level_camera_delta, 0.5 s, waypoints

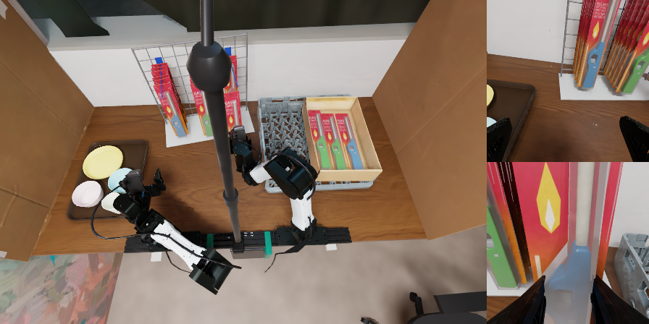R -39 808 607, -19 9 98, 98 -4 19, 36. L -372 776 393, -10 13 99, 99 -12 11, 91. Camera 976, -1 87 49, 100 1 0

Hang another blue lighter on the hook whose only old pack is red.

R517486523511499507464 L500500500500500500500
